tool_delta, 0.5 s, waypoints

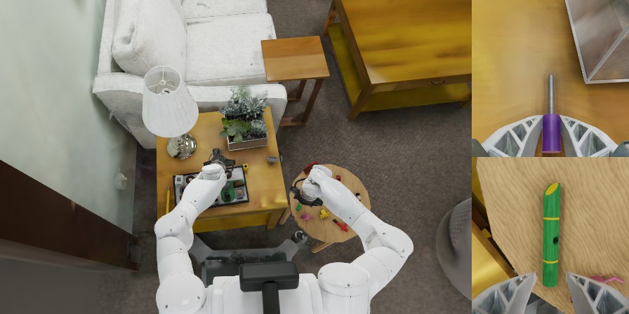R 284 1374 377, 0 100 1, 87 1 -49, 33. L -77 1418 613, 8 77 64, 99 -13 4, 14. Camera 1433, -1 92 40, 100 1 0

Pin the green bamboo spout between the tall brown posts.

R500500500500500500499 L504502495500500500490
